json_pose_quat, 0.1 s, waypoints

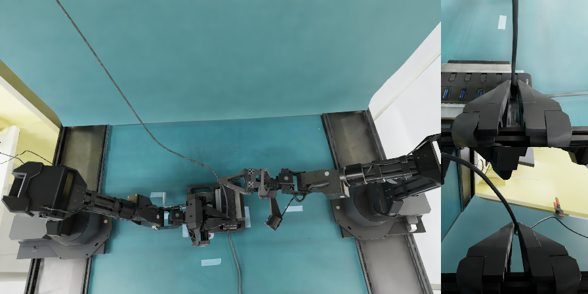R 48 0 247, 13 99 -6, -19 9 98, 3. L -20 -7 75, 0 -92 -39, -100 -1 2, 7. Camera -172 16 917, 43 -2 -90, -6 -100 0
{"right": {"position": [0.048, 0.000, 0.247], "rotation": [0.112, -0.027, 0.729, 0.675], "gripper": 0.003}, "left": {"position": [-0.020, -0.007, 0.075], "rotation": [0.397, 0.595, -0.583, 0.385], "gripper": 0.007}}

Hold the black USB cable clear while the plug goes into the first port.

{"right": {"position": [0.049, -0.001, 0.234], "rotation": [0.112, -0.025, 0.740, 0.663], "gripper": 0.000}, "left": {"position": [-0.021, -0.008, 0.079], "rotation": [0.394, 0.589, -0.588, 0.389], "gripper": 0.000}}
